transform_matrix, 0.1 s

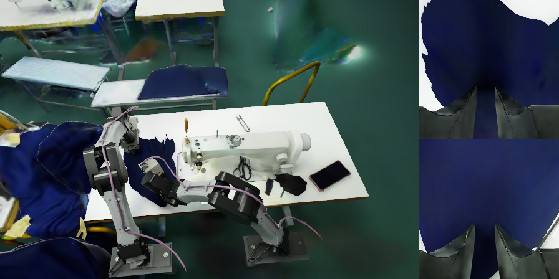R 278 195 28, 62 44 -65, 59 -81 2, 24. L 459 320 22, 24 -2 -97, 2 -100 3, 21. Camera -97 -8 949, 54 -3 -84, -8 -100 -2
right matrix: 0.520 0.588 0.619 0.278 0.394 -0.808 0.437 0.195 0.758 0.017 -0.652 0.028; gripper: 0.024
left matrix: 0.970 0.025 0.241 0.459 0.030 -0.999 -0.019 0.320 0.241 0.025 -0.970 0.022; gripper: 0.021

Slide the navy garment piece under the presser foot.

right matrix: 0.523 0.616 0.589 0.270 0.432 -0.787 0.440 0.199 0.734 0.025 -0.678 0.011; gripper: 0.023
left matrix: 0.980 -0.001 0.200 0.453 0.001 -1.000 -0.008 0.322 0.200 0.008 -0.980 0.006; gripper: 0.020
